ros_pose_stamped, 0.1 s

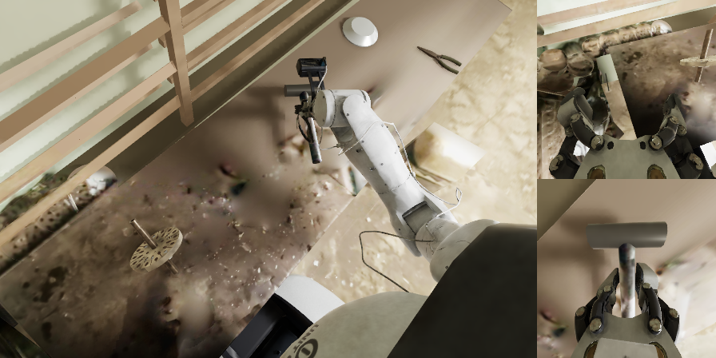R 429 -488 60, 42 -33 -85, -62 -78 -1, 27. L 363 337 165, 81 -23 -54, -27 -96 1, 120. Camera 244 33 856, 14 -34 -93, -72 -67 14
right_pose: {position: {x: 0.4293, y: -0.4884, z: 0.0599}, orientation: {x: 0.907, y: -0.316, z: 0.263, w: 0.088}}
right_gripper: {position: 0.0271}
left_pose: {position: {x: 0.3626, y: 0.3374, z: 0.1655}, orientation: {x: 0.870, y: -0.116, z: 0.473, w: 0.071}}
left_gripper: {position: 0.1202}

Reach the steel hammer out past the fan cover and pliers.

right_pose: {position: {x: 0.4014, y: -0.5156, z: 0.0573}, orientation: {x: 0.908, y: -0.316, z: 0.259, w: 0.089}}
right_gripper: {position: 0.0000}
